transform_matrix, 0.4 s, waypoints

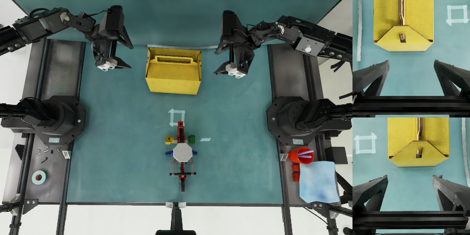R 161 -141 212, 3 53 -85, 100 -7 -1, 65. L 179 160 213, -2 -55 -83, -100 6 -1, 66. Camera -152 -1 784, 21 0 -98, 0 -100 0
right matrix: 0.067 0.997 0.030 0.161 0.843 -0.072 0.533 -0.141 0.533 -0.010 -0.846 0.212; gripper: 0.065
left matrix: -0.055 -0.998 -0.023 0.179 -0.832 0.059 -0.552 0.160 0.552 -0.011 -0.834 0.213; gripper: 0.066

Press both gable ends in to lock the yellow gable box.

right matrix: 0.063 0.997 0.033 0.162 0.842 -0.071 0.535 -0.143 0.536 -0.006 -0.844 0.214; gripper: 0.067
left matrix: -0.055 -0.998 -0.025 0.179 -0.833 0.060 -0.551 0.160 0.551 -0.009 -0.834 0.213; gripper: 0.067
